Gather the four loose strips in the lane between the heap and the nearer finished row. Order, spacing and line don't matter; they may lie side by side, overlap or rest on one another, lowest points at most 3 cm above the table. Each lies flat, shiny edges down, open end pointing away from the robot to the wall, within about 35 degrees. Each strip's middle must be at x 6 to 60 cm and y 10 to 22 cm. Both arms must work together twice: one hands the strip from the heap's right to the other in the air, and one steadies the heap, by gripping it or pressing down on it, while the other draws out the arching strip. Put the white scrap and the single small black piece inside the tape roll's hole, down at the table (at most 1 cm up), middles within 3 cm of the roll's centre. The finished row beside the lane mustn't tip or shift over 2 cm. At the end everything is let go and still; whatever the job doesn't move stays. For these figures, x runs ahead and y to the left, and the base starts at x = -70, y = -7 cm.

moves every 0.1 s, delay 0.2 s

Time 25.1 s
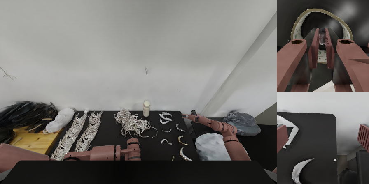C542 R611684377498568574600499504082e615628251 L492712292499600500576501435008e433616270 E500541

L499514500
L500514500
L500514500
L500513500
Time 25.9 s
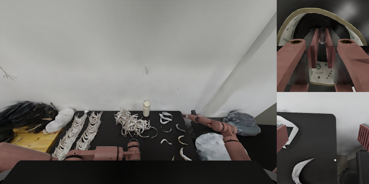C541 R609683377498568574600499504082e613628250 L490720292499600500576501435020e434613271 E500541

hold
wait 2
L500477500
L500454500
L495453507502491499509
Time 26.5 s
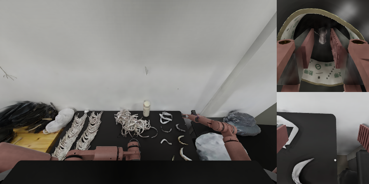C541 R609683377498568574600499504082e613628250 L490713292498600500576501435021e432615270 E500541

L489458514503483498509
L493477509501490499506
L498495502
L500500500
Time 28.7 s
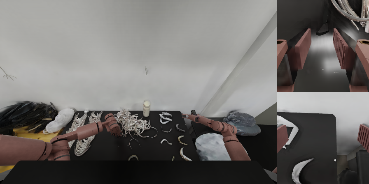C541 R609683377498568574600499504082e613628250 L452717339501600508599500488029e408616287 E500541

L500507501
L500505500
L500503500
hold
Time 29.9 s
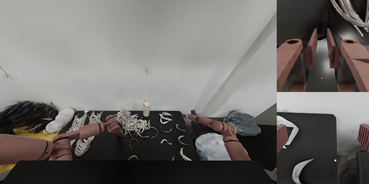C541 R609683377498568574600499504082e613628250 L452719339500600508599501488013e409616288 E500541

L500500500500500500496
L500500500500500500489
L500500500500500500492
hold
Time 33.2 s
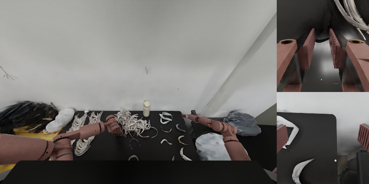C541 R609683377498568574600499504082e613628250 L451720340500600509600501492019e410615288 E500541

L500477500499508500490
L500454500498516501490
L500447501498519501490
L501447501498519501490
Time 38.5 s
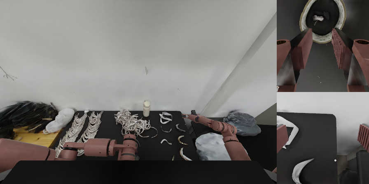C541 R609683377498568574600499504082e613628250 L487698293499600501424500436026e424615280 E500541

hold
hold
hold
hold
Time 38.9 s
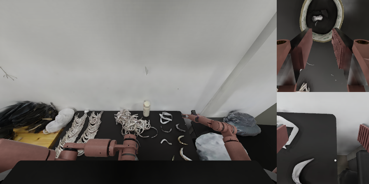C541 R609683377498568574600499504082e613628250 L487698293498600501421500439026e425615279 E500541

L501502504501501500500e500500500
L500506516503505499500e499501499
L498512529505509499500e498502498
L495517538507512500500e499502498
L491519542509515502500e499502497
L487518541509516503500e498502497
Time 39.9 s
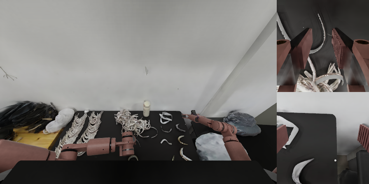C541 R609683377498568574600499504082e613628250 L481710321498598521404504473026e424616278 E500541

hold
hold
hold
hold
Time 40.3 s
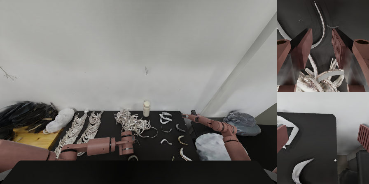C541 R609683377498568574600499504082e613628250 L480710321499598521403504474026e424616278 E500541

L499506500
L498512501
L497509501
L498508502
L499512503
L499514503
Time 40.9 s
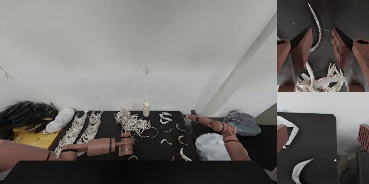C541 R609683377498568574600499504082e613628250 L479716322498598521403504475026e424616278 E500541

L500513503
L500507502500500500475
L500501501500500500475
L499498500500500500486e499503495
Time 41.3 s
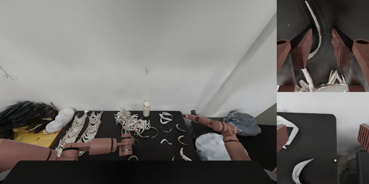C541 R609683377498568574600499504082e613628250 L479720323498598521403504474008e426615278 E500541

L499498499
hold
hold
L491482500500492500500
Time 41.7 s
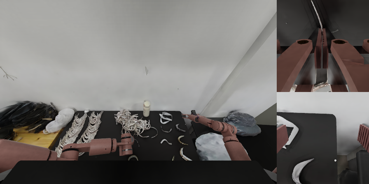C541 R609683377498568574600499504082e613628250 L478719323498598521403503474001e424616277 E500541

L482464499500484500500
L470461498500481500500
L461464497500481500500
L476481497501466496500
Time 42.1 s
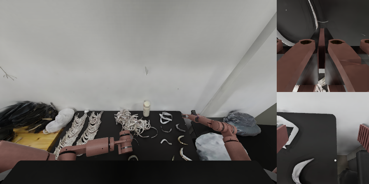C541 R609683377498568574600499504082e613628251 L472707322494598521410503457000e422618274 E500541

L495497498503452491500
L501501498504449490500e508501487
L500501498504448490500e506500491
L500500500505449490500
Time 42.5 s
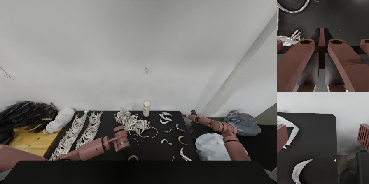C541 R609683377498568574600499504082e613628250 L465702322491598520465516408000e421621267 E500541

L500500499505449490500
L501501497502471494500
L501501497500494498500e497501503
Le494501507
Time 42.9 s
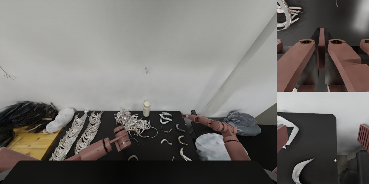C541 R609683377498568574600499504082e613628250 L465702322491597520520522404000e424621263 E500541

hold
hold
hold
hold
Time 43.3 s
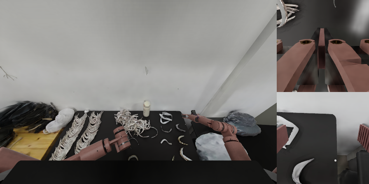C541 R609683377498568574600499504082e613628250 L465702321491598520520521404000e422621265 E500541

L500500500498523505514
L500500500496546509512
L499500502496552510523
L499500502496552510513e482497530
L499499502496551511509e485495529
L498499503496552511500
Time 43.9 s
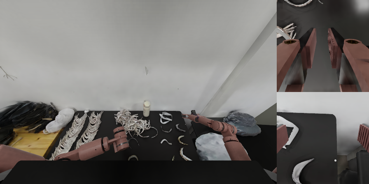C541 R609683377498568574600499504082e613628250 L465703321492598519447512416022e417621272 E500541

L499499502498529506500
L498500502500505501500e499500500
L500500500
hold
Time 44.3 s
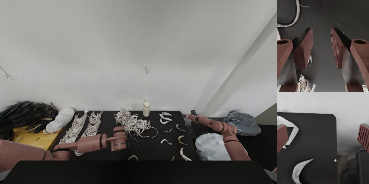C541 R609683377498568574600499504082e613628250 L465702322491598519415503448024e413620279 E500541

hold
hold
L507506501499505498500e501499501
L524519502496515494500e503497504
L534526503494520491500e506495506
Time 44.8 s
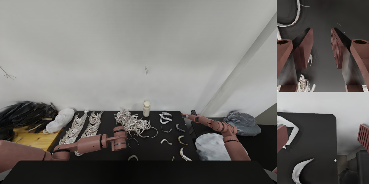C541 R609683377498568574600499504082e613628250 L467703322494598519413504451024e414619279 E500541

L527519504496515492500e505496505
L511507502499506497500e502499502
L502501501
hold
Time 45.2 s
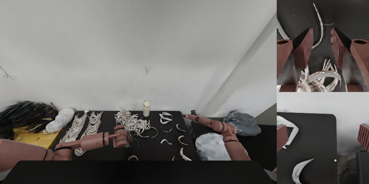C541 R609683377498568574600499504082e613628250 L477711323507599513405511470024e415618280 E500541

hold
hold
L499504500
L499507501
L499508500
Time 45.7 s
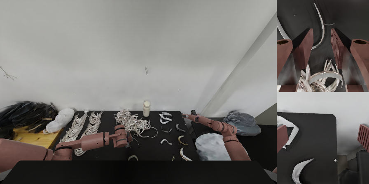C541 R609683377498568574600499504082e613628250 L477712323507599513405510470024e416618280 E500541

L500507500
L500504500
L500503501
L501504501
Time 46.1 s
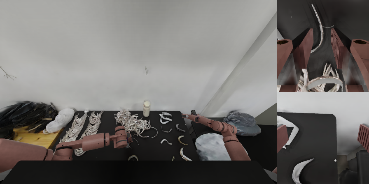C541 R609683377498568574600499504082e613628250 L477714323507599513405510470024e416618281 E500541

L501505501
L500505501
L500504500
L500503500
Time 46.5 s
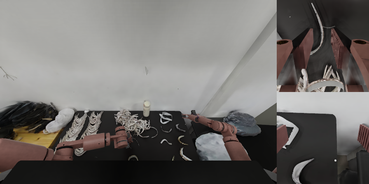C541 R609683377498568574600499504082e613628250 L477716323507599513405510470024e417617281 E500541

L500503501
L500503501
L501503500
L501502500
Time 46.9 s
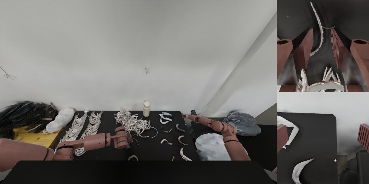C541 R609683377498568574600499504082e613628250 L477717324507599513405510470024e417617281 E500541

L500502500
L500502500
L500503500
L501503501
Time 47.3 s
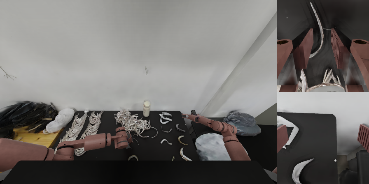C541 R609683377498568574600499504082e613628250 L477718323507599513405510470024e418617281 E500541

L500502501
L500502500
L500502500
L500502500
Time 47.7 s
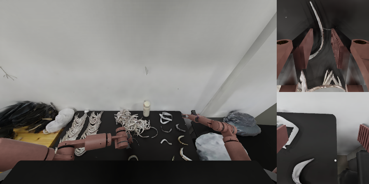C541 R609683377498568574600499504082e613628250 L477719324507599513405510470024e418617281 E500541

hold
hold
hold
L500500500500500499477
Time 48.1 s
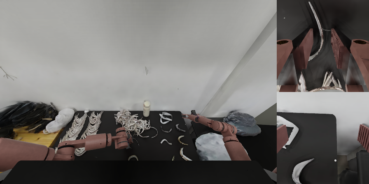C541 R609683377498568574600499504082e613628250 L477720324507599513405510470024e418617281 E500541

L500501500500500500477
L500500501500500500487
hold
hold
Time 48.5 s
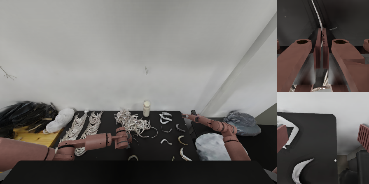C541 R609683377498568574600499504082e613628250 L477720324507599514405511470002e418617281 E500541

hold
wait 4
L498498495
L496495490
L495495488
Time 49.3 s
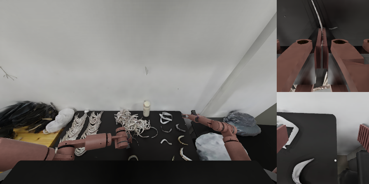C541 R609683377498568574600499504082e613628250 L477719324507599513405511470002e417617281 E500541

L497497492
L499477497500491501499
L500454500500483501499
L503446501500482500499
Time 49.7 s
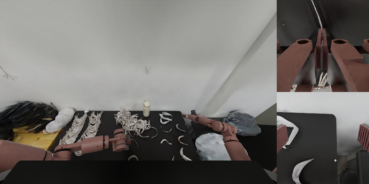C541 R609683377498568574600499504082e613628250 L474715320504599513407509464002e416619278 E500541

L502446500499481500499
L502470500499466496499
L503492501500451493499
L500501497499448493499
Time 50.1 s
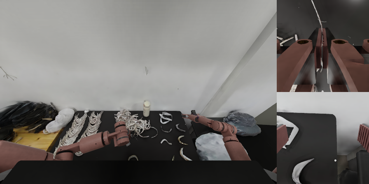C541 R609683377498568574600499504082e613628250 L476694322502599515427512432001e420619275 E500541

L501500497499448492500e509500488
L501501498498448492500e506499493
L500501500499449493500
L501500499499471496500
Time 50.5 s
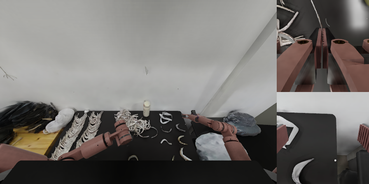C541 R609683377498568574600499504082e613628250 L475694321501599515511514402001e425619268 E500541

L501500497499495499500e500500500
hold
hold
hold
